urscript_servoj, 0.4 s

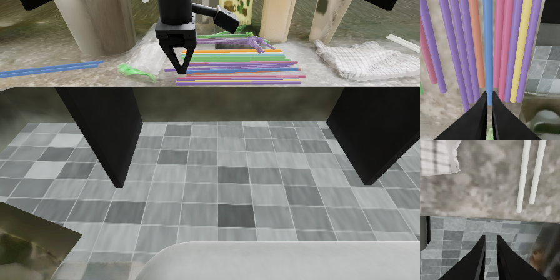R joints -115 47 -106 -56 45 71 -65, 436 -469 52, 4 -21 -98, 20 -96 21, 11. L joints -119 37 -95 -88 39 38 -75, 472 117 20, 0 0 -100, -100 -5 0, 4. Torso joints 280. Base. Camera 63 59 225, 70 0 -72, 0 -100 0
servoj([-2.0055, 0.8152, -1.8546, -0.9796, 0.7936, 1.2455, -1.1304]) # right
rq_move(224) # right
servoj([-2.0737, 0.6382, -1.6512, -1.5407, 0.6892, 0.6575, -1.3110]) # left
rq_move(243) # left
set_torso([0.280])
set_base([0.000, 0.000, 0.0000])

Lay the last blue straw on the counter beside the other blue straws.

servoj([-2.0202, 0.8045, -1.9140, -0.9724, 0.8513, 1.2416, -1.1194]) # right
rq_move(221) # right
servoj([-2.0864, 0.6419, -1.6483, -1.5324, 0.6828, 0.6486, -1.3321]) # left
rq_move(247) # left
